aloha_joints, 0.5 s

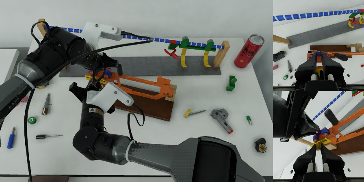R joints 73 122 -90 98 -59 -20, 323 136 181, 93 14 -35, -17 -67 -72, 13. L joints -28 95 -83 4 54 -16, 384 117 204, 46 -13 -88, -26 -97 0, 11. Camera -4 -7 705, 50 2 -87, 1 -100 -1
[-0.496, 1.662, -1.448, 0.078, 0.935, -0.275, 0.13, 1.271, 2.125, -1.567, 1.710, -1.032, -0.344, 0.14]

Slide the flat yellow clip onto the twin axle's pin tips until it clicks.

[-0.495, 1.668, -1.452, 0.072, 0.945, -0.269, 0.00, 1.273, 2.138, -1.582, 1.728, -1.042, -0.353, 0.00]
